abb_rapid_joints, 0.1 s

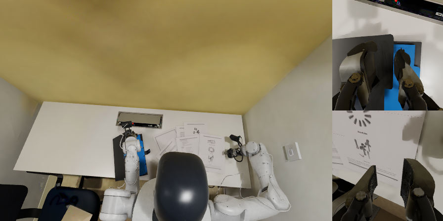R joints -50 -19 40 -74 14 -7 71, 355 -416 79, 3 46 -89, -5 -88 -46, 30. L joints 84 -97 -94 -117 105 6 -75, 438 319 162, 59 28 -76, 29 -95 -12, 20. Camera 75 31 1362, 43 3 -90, 7 -100 0
T_ROB_R: MoveAbsJ [-50.0,-18.7,39.5,-73.9,13.9,-6.7,70.6], vmax, fine, tool0;
T_ROB_R: g_MoveTo 29.7;
T_ROB_L: MoveAbsJ [84.3,-96.9,-94.1,-117.2,105.5,5.9,-75.5], vmax, fine, tool0;
T_ROB_L: g_MoveTo 19.8;

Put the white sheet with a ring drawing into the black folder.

T_ROB_R: MoveAbsJ [-49.6,-18.9,39.7,-72.3,14.0,-7.9,71.4], vmax, fine, tool0;
T_ROB_R: g_MoveTo 30.4;
T_ROB_L: g_MoveTo 17.0;
